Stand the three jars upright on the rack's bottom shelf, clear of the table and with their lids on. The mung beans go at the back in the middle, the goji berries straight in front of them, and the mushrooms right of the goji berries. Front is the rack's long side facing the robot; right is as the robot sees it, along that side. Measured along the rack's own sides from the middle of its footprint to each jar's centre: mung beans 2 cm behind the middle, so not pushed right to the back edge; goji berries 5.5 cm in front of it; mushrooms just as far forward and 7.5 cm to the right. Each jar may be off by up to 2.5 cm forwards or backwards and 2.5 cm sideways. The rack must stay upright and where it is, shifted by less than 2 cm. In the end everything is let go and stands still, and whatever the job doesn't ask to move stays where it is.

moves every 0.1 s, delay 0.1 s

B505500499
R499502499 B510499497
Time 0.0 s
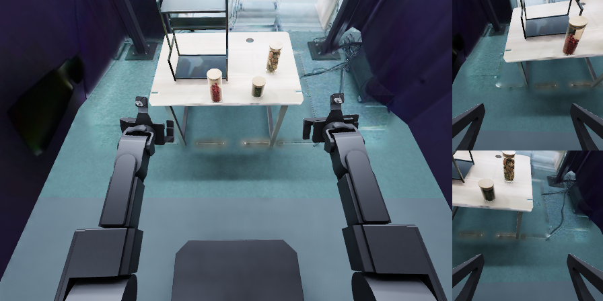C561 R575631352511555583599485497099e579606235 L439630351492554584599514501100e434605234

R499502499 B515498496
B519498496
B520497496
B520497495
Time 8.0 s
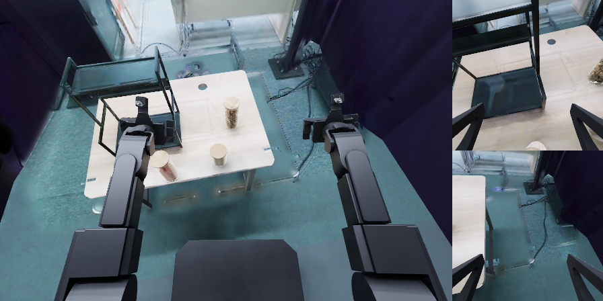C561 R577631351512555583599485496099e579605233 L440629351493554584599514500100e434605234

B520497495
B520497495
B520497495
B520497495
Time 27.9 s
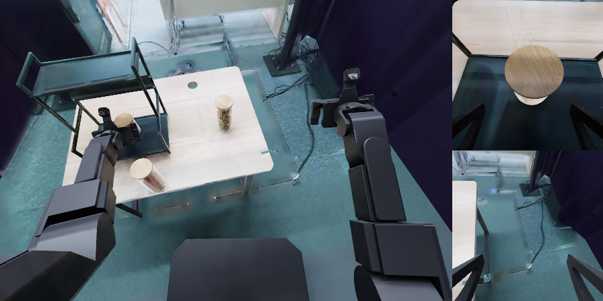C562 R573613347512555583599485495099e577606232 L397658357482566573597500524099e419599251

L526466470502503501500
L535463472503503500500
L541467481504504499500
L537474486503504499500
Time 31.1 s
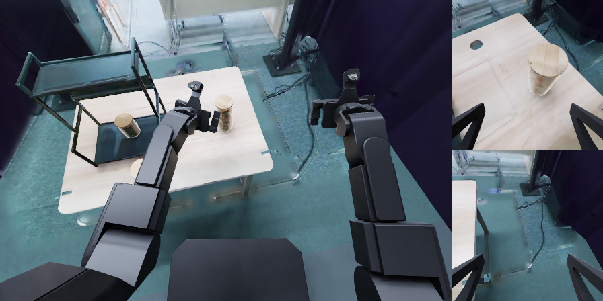C562 R573614347512555583599485495099e577606232 L479636361529564571592500462099e439604253

L516504503499504499500
L515501505500504499500
L514501504500503499500
L513502503500503499500
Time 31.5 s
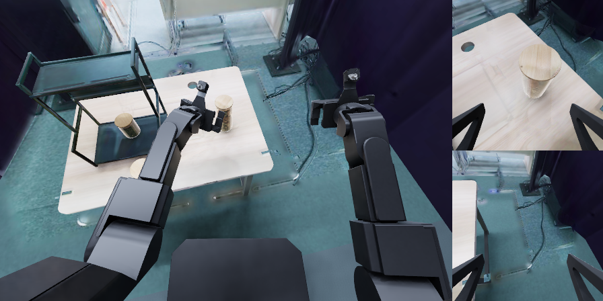C562 R573614347512555583599485495099e577606232 L482637362532564570591500458099e440603256

L514503502499503500500
L513502502499503500500
L512500503
L509500501
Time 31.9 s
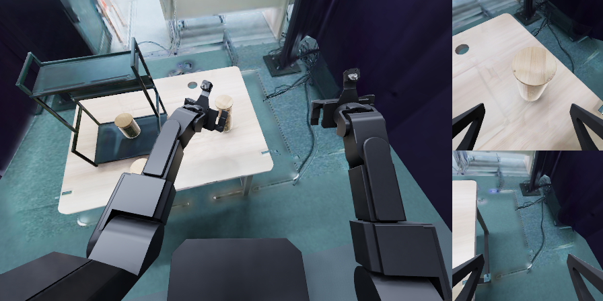C562 R573614347512555583599485495099e577606232 L485638363534564569590500455099e441602258

L507500500e498498504
L506500499e497498503
L505499499
hold
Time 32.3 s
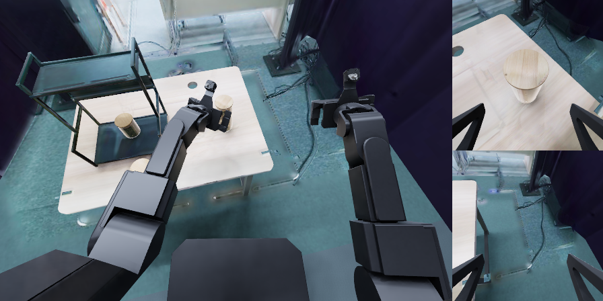C562 R573614347512555583599485495099e577606232 L488638363535564568589500454099e441602259

hold
L503504505
L504509510
L507516516
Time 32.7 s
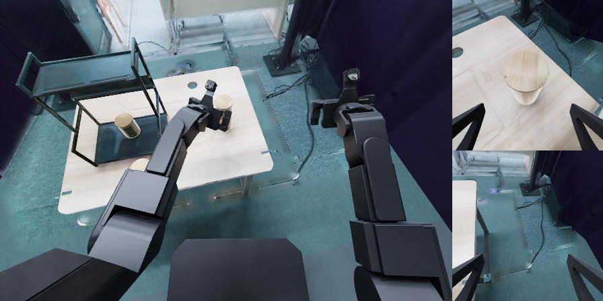C562 R573614347512555583599485495099e577606232 L488639364536563569589499454099e441601261

L511520518
L514523517
L517524515498502500500
L514523512497502501500
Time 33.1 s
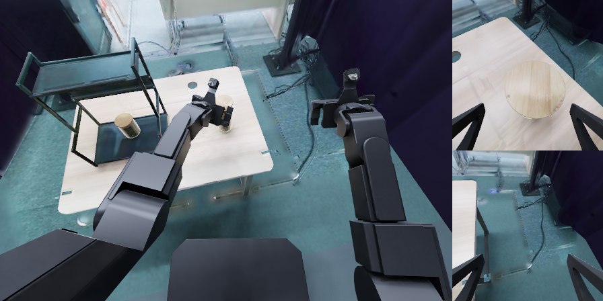C562 R573614347512555583599485495099e577606232 L490645373536562570589500454099e444597270

L510522510496501502500
L510516505
L509512501
L507508498499501500495
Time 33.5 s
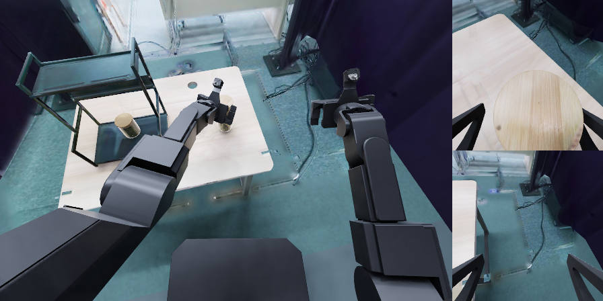C562 R573614347512555583599485495099e577606232 L493650378536563568589499454099e447591279

L505505497499500501495
L506501498500501501492
L508500498500501500495e500497503
L507500498500501500492
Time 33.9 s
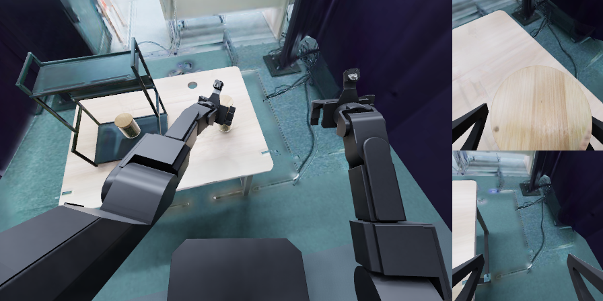C562 R573614347512555583599485495099e577606232 L493652378535564568589499455090e448590280

L504500499500502501494
L501500501500500500492
L500500501500499500495
L500500500500499500460
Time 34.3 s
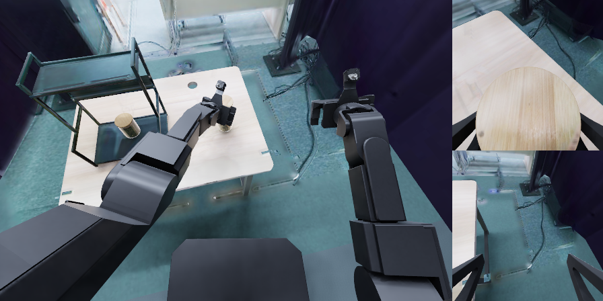C562 R573614347512555583599485495099e577606232 L495652378536564568588500453080e448590281

L501499500500500499460
L501500499500500499460
L500500500500500500460
L501500499500500500460
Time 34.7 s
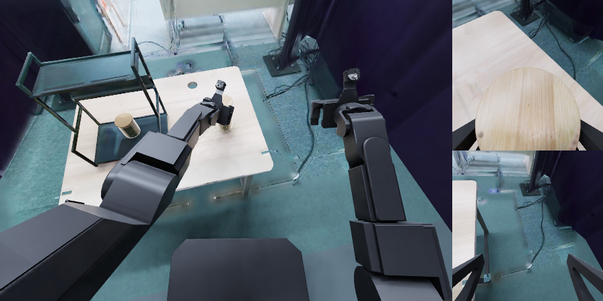C562 R573614347512555583599485495099e577606232 L495652378536564568589500454065e448590281

L500497499
L499494499
L497488496
L495478496
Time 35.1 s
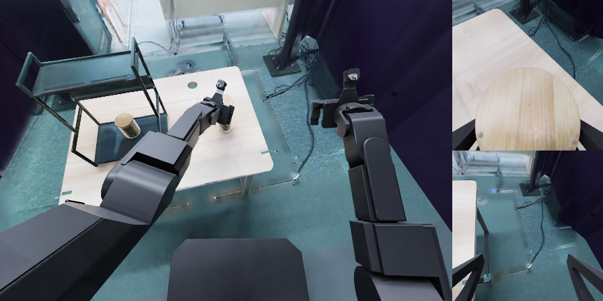C562 R573614347512555583599485495099e577606232 L495651377536566567589499454065e447590280

L486472491
L479469488502498499490
L475467488503496499490
L477466488504496498490
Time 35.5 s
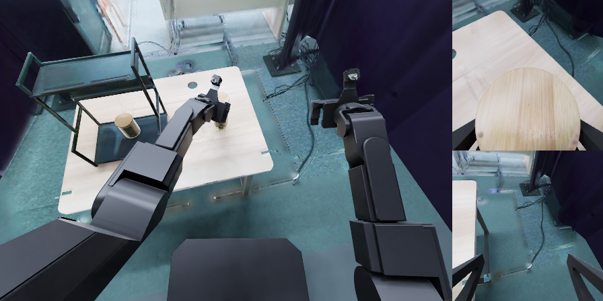C562 R573614347512555583599485495099e577606232 L490643373534567566589499454065e442595273

L482471491504498498490e482507481
L485478493503498499490e485504486
L489488496
L499494496
